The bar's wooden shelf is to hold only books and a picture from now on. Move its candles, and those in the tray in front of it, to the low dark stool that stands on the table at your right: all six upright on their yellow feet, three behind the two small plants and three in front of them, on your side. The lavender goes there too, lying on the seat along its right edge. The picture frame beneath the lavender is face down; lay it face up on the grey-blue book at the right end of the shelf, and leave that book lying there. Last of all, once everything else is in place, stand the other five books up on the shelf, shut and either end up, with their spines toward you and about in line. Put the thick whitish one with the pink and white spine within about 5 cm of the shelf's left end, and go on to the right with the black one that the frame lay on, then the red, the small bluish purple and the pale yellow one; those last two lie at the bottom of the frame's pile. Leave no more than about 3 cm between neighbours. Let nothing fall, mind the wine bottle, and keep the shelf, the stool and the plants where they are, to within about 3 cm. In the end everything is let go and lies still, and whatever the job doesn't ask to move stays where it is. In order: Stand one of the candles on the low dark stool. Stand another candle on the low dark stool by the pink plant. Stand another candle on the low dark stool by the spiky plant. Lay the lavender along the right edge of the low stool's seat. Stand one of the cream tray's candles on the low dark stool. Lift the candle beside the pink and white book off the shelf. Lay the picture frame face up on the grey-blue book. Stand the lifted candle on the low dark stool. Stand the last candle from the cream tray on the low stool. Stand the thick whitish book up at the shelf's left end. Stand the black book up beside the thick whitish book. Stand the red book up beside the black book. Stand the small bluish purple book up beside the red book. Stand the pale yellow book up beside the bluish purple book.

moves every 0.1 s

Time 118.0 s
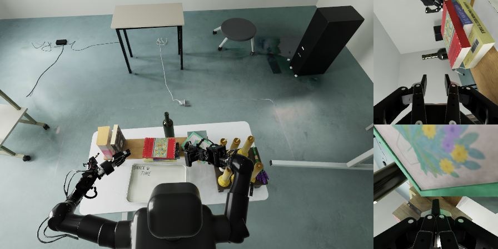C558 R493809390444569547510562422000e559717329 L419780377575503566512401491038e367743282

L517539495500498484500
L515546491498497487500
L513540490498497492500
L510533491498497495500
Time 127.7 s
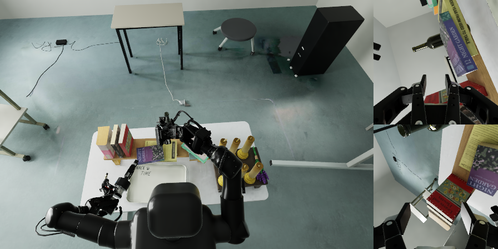C558 R460750394444567549505562421076e540695322 L429788365542506591531405491039e366740282

L514535488501488479500
L505546486498482477500
L501546490496482481500
L497538497496482486500
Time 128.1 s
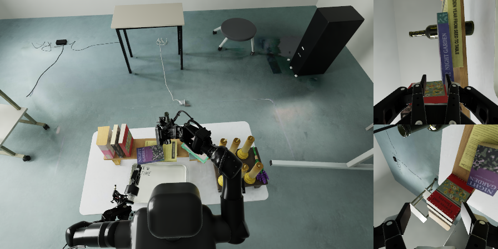C558 R460750394444567549504562421076e540695322 L430801363520496598508401494039e376768268

L497523502497486492500
L498515502497491495500
L499506502499496497500e512511489
Le507506490
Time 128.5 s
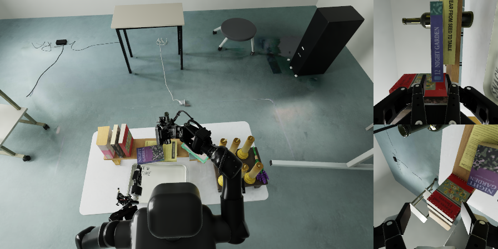C558 R460750394444566549504562421076e540695322 L429805364509496600503400496039e383776264

L500503498
hold
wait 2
L501500509
L501501518
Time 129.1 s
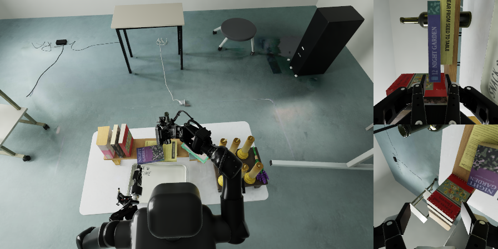C558 R460750394444566549504562421076e540695322 L429807366509498600502400497039e385777264

L502498523
L503498523e512509504
L503497518e513510498
L502501510
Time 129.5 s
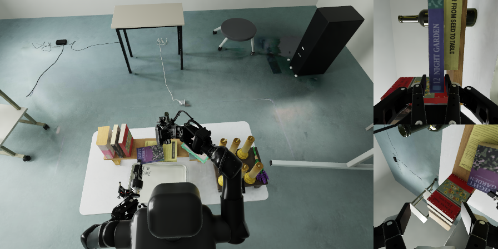C558 R460750394444566549504562421076e540695322 L429806374509497600503400497039e388780266

L502502504500500499461
L501500502500501500461
L500500501500501500474e506504492
L500500500500500500474e506504492
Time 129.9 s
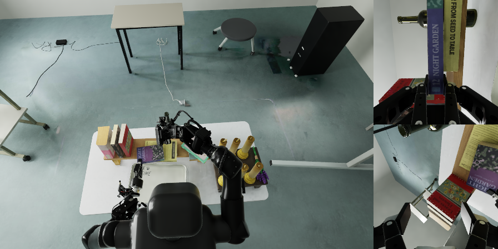C558 R460750394444566549504562421076e540695322 L429806375510497599503400496027e389781265

L500501499500499499474
hold
hold
hold
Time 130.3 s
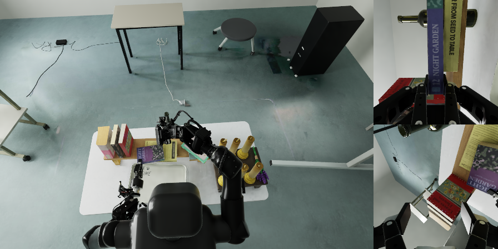C558 R460750394444566549504562421076e540695322 L429806375509497599502400496027e390781265

hold
hold
hold
hold
L500489500
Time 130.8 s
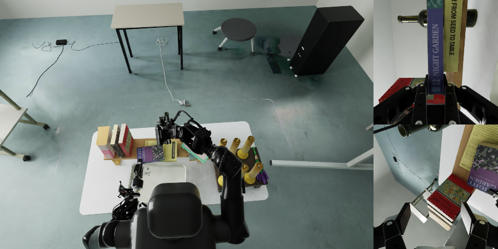C558 R460750394444566549504562421076e540695322 L429806375509497600502400497027e390782265

L500478500501499501490
L500470500508496506490
L501470501512494511490e516510494
L503469503512494516490e515510496
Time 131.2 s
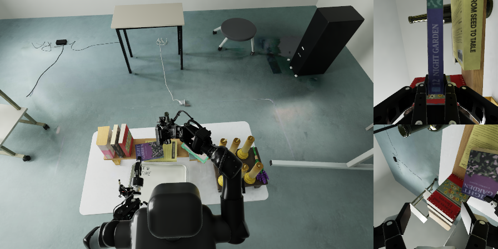C558 R460750394444566549504562421076e540695322 L429795375505487599516402487027e391782264

L499469503510493518490
L499465504508494521490
L500464505507496523490e506503494
L497468504504496522490
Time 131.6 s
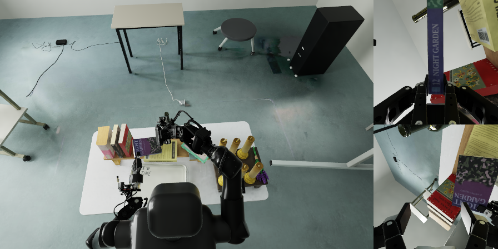C558 R460750394444566549504562421076e540695322 L429783377503479598548414481027e393783263

L497471504501497523490
L496468504500498525490
L496470505499499525490e489492500
L497475505497499525490e494496496
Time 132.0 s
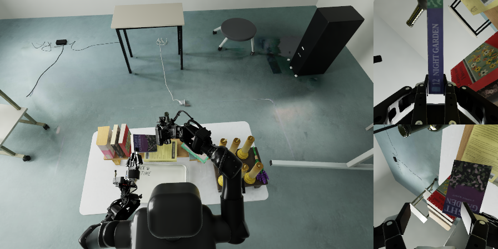C558 R460750394444566549504562421076e540695322 L427773379507485599576437485027e387779266

L494480504495498523490
L495482505494499523490
L494481508494499524490
L493488511492500523490e494493512
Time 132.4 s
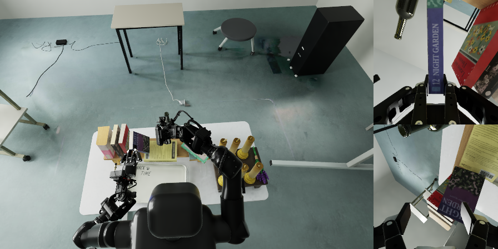C558 R460750394444566549504562421076e540695322 L425770382507500600594466493027e382775269

L491491512491500522490e498497512
L490500513490499519490
L492503516490500518490
L490504516492500515490e504501517
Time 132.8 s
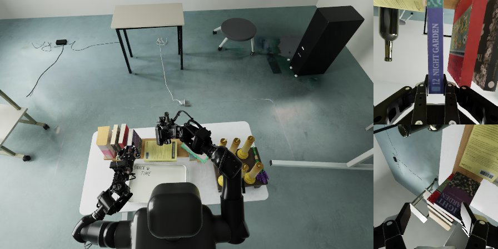C558 R460750394444566549504562421076e540695322 L420772387504519598600492498027e381773275

L491506515493500511490
L495506511495500506490
L497502508497499504490e510507506
L499500504e510509502
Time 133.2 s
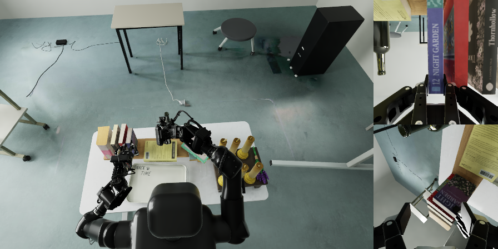C558 R460750394444566549504562421076e540695322 L417775391501527596600502499027e383774279

L502498501
L502498500
L501498500
L501498500
L501498500
L501498500
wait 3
L500506500
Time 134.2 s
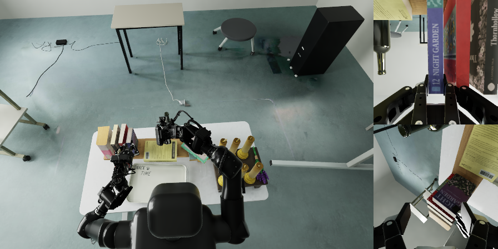C558 R460750394444566549504562421076e540695322 L417775391501526597600501499027e384776279

L500513500501501500490
L499518499
L498516498e512512489
L498512498e514514489
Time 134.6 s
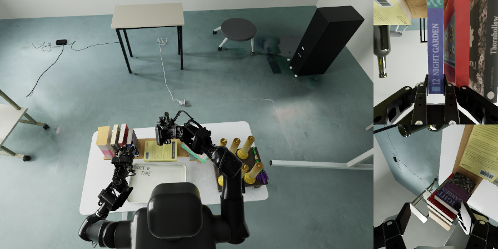C558 R460750394444566549504562421076e540695322 L417779391502525597600502498027e386777276

L500513497
L500508498499500500514
L499503499500500500508
L500502499499500500506e505504498
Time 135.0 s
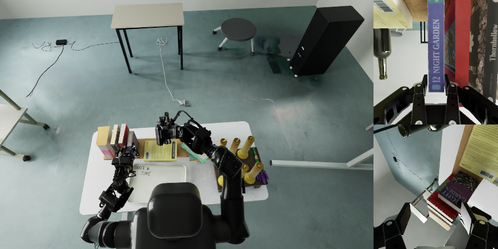C558 R460750394444566549504562421076e540695322 L417781390502525597600502498035e388779274

L500504499e506504498
L501503499
L500504499
L500503500
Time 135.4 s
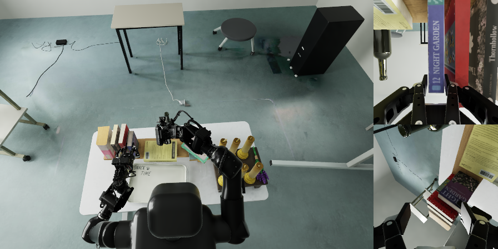C558 R460750394444566549504562421076e540695322 L417781390502526597600502498035e389780274

hold
hold
hold
hold
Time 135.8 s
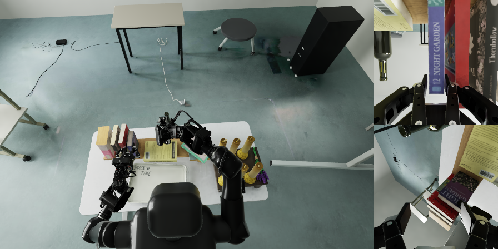C558 R460750394444566549504562421076e540695322 L417782390502526597600502498035e389780273

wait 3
L499495488
L499491476501500500500
L501493472502501496500
L501497474501501491500
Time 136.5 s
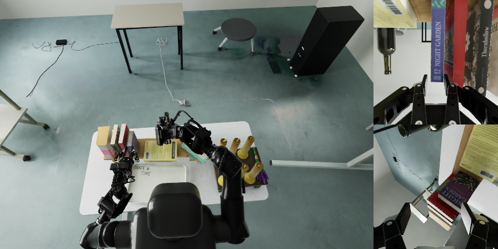C558 R460750394444566549504562421076e540695322 L418779382504524597600497497035e388780266

L504507479499504479516e506503467
L508515485497507469516e509503467
L507525488493507465510
L506528490492507465500
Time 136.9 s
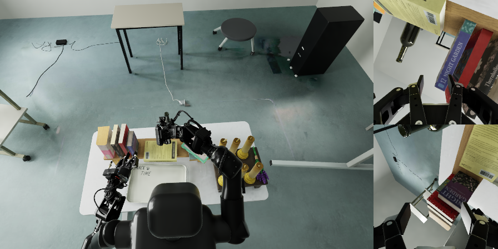C558 R460750394444566549504562421076e540695322 L423784376525522594588454487049e391781255

L505530492491507466500
L504532492489506466500
L506534492489506466500
L508536492489507465500e502502503
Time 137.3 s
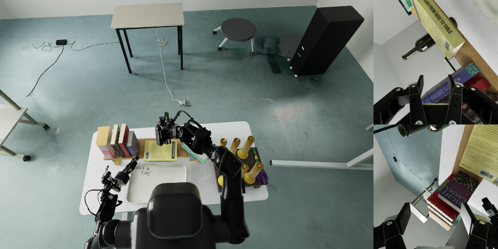C558 R460750394444566549504562421076e540695322 L426795372546515588551415488049e393782253

L508538493490507467500e501503509
L510537494492506470500
L510532496493505475500
L511527498495505480500
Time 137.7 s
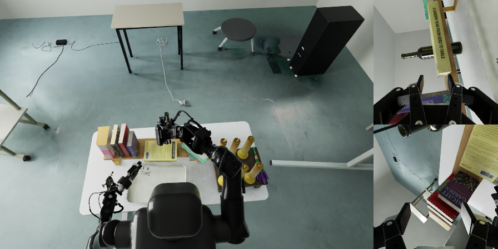C558 R460750394444566549504562421076e540695322 L430809370558502582511401495049e395784258

L508517500498504486500
L506512500498502491500
L503505501499501496500
L502502500
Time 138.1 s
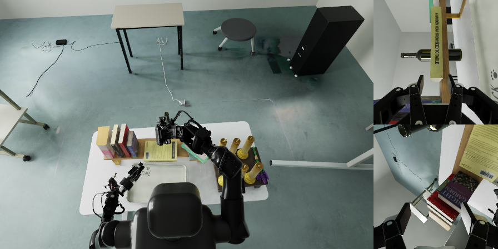C558 R460750394444566549504562421076e540695322 L432812370560497580500400496049e396785262

hold
hold
hold
L508501508
L514501517
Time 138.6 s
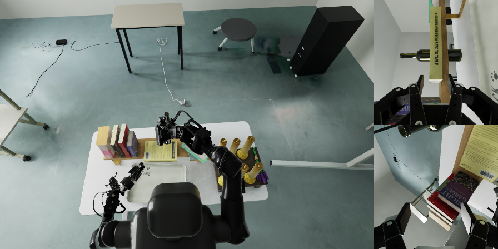C558 R460750394444566549504562421076e540695322 L434813372560498580500400497049e397786264

L517499522
L517499522
L514499517
L510498513
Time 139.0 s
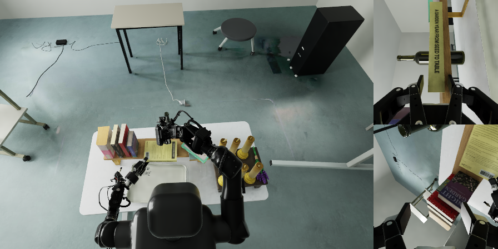C558 R460750394444566549504562421076e540695322 L439813379560497580500400496049e400787271

L505499507500500500460
L502500503500500500460
L500501501500500501464
L500500501500500501470
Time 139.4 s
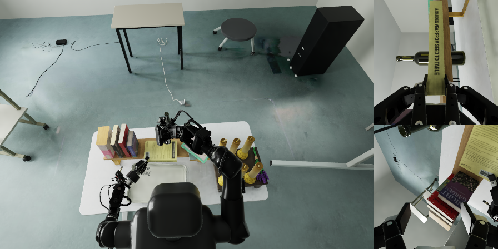C558 R460750394444566549504562421076e540695322 L440813380560497580500400497031e401787272

L500500500500500500470
L500500500500500500470
hold
L500489500
L500478501
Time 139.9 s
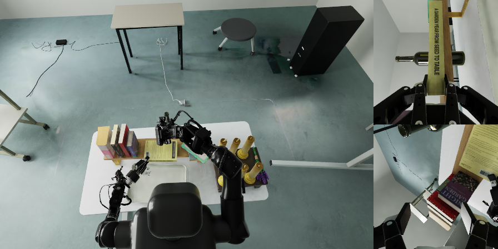C558 R460750394444566549504562421076e540695322 L440811380560499580501400498031e400787271

L500469502498501501490
L501465504496503503490
L502460505494505506490e481490503
L502457506494506508490e476487510
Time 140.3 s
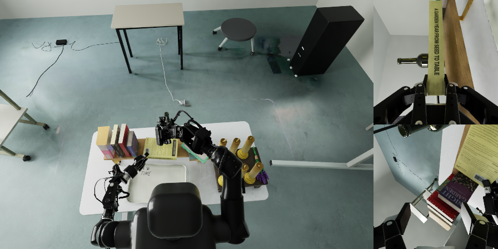C558 R460750394444566549504562421076e540695322 L441800382564512576508401509031e395784271

L502449508495507513490
L501445509495508516490
L501442510499508520490
L500445512501508523490e464450545
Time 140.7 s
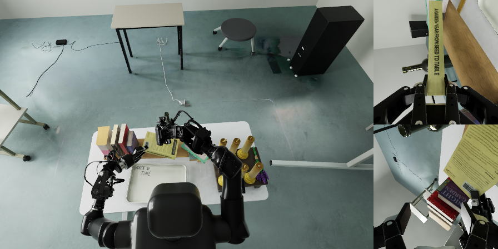C558 R460750394444566549504562421076e540695322 L443783384566535566533407517031e384773283

L501452512502507524490e460431544
L495456514505506526490
L491461517507504526490
L491463518508502525490e489420526
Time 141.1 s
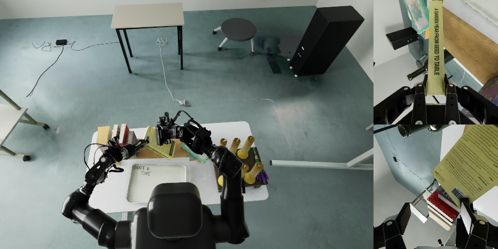C558 R460750394444566549504562421076e540695322 L443772387555557561565425512031e373745297

L490467519510500525490
L491466520512500524490
L493472518511501523490
L494476517512501523490
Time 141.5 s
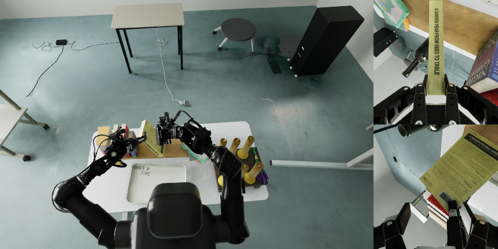C558 R460750394444566549504562421076e540695322 L438767393532567567588452505031e376721304

L492479518513500522490
L494484514512501522490
L494489512511501521490e523463506
L495491511510502519490
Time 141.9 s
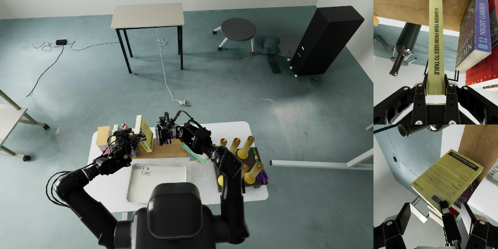C558 R460750394444566549504562421076e540695322 L432766398510565576598483501031e383706307

L497493508509503515490
L496498506507502513490
L497499504504501509490e516484503
L501495504503501505490
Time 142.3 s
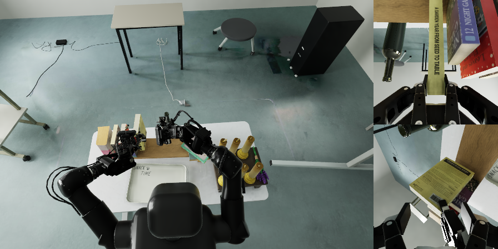C558 R460750394444566549504562421076e540695322 L429767400501561579600499499031e389700309

L503493503503501502490
L501496502
L501497502
L501496502
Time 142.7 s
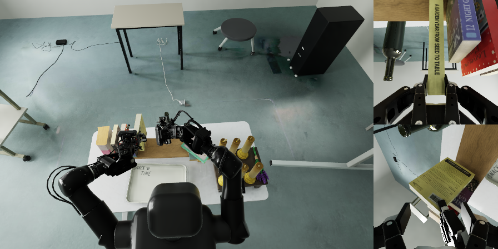C558 R460750394444566549504562421076e540695322 L429766400501560580600501498031e390699309

L501496502
L501496502
L501497502
L501498501
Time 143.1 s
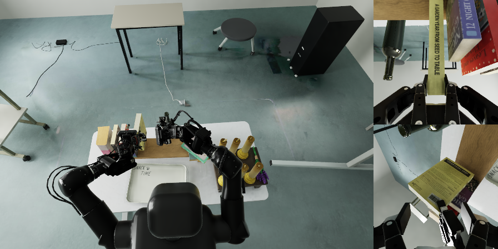C558 R460750394444566549504562421076e540695322 L429765401501559581600501498031e390699309

hold
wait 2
L500506493
L500514486
L499519484
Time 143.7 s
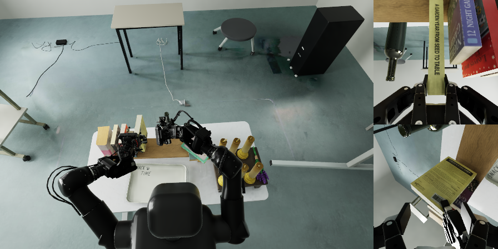C558 R460750394444566549504562421076e540695322 L430768398501558581600500498031e390699309

L498517487e506493500
L499512492e509491501
L501508494
L502506492
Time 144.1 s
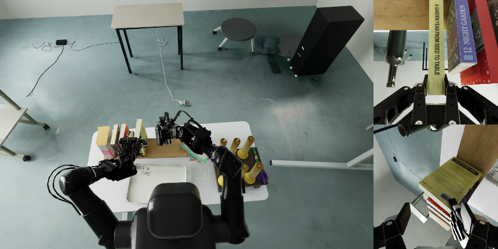C558 R460750394444566549504562421076e540695322 L430772394501559581600500498031e392697309

L500507487
L498506488e509488498
L498506490e513485498
L500504494499501501514
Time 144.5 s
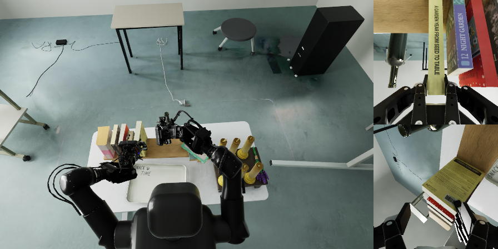C558 R460750394444566549504562421076e540695322 L430773391501558581600500498031e394694309

L500504496499501501507
L499504498499500501505e507494500
L498504497e507495500
L500503498
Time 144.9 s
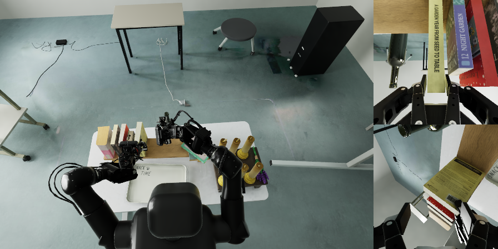C558 R460750394444566549504562421076e540695322 L430773391501558582600501498038e396692309

L499504498
L498504498
L498502499
L499502499
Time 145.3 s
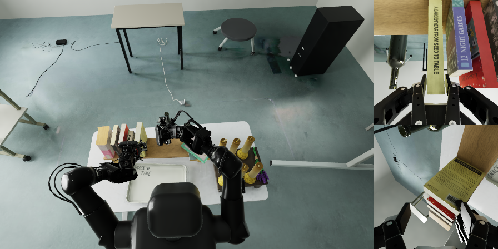C558 R460750394444566549504562421076e540695322 L430774390501559581600501498038e396692309

hold
hold
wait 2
L500492492
L500485484
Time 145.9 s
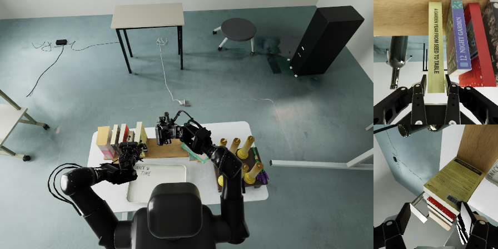C558 R460750394444566549504562421076e540695322 L430772388501559581600501498038e396690306

L499472478499500500500
L498463475497500500500e497470462
L496455483497500499539e498470456
L494452491497501500539
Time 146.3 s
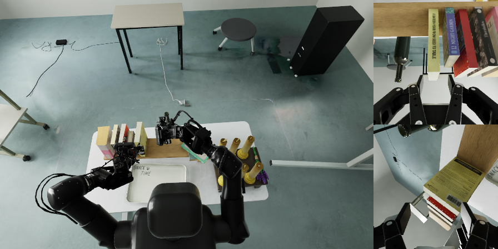C558 R460750394444566549504562421076e540695322 L429760378501565576600501498059e394681293

L492459498497500499526
L491466502498499499508
L493478503e503492485
L495484503500500500500e506492490
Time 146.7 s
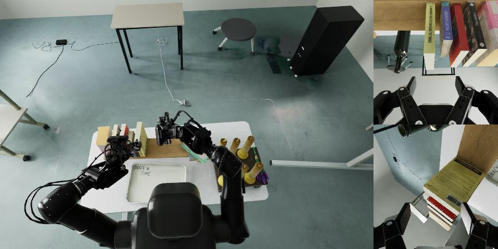C558 R460750394444566549504562421076e540695322 L425749378501568574600500498076e392679285

L498492501
L500496502
hold
hold
